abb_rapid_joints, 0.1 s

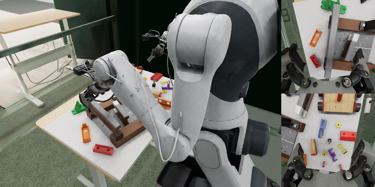R joints -85 -66 86 -129 -69 13 87, 396 -240 206, 55 9 -83, 12 -99 -3, 121. L joints 87 -80 -90 -129 75 0 -87, 399 244 213, 56 -9 -82, -13 -99 2, 121. Camera -114 660 698, 44 -67 -60, -83 -55 0
T_ROB_R: MoveAbsJ [-84.5,-66.3,86.3,-129.5,-69.3,13.2,87.3], vmax, fine, tool0;
T_ROB_R: g_MoveTo 120.6;
T_ROB_L: MoveAbsJ [86.7,-79.5,-90.2,-128.5,74.8,0.4,-86.9], vmax, fine, tool0;
T_ROB_L: g_MoveTo 120.6;

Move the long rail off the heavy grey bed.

T_ROB_R: MoveAbsJ [-83.3,-59.5,83.5,-129.6,-66.3,17.1,87.6], vmax, fine, tool0;
T_ROB_L: MoveAbsJ [85.8,-72.2,-86.8,-128.6,71.2,6.7,-87.7], vmax, fine, tool0;
